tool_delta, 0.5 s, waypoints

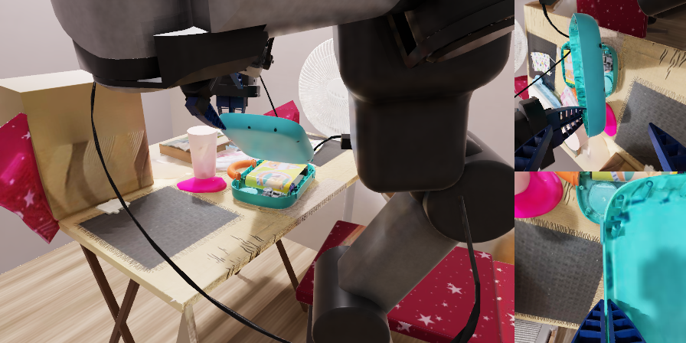R -58 264 815, -3 99 -11, 94 -1 -34, 3. L -52 161 675, 32 78 54, -30 62 -73, 90. Camera 459, 0 40 92, 100 0 0

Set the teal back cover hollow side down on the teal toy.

R500500500500500500497 L502497534500501500462
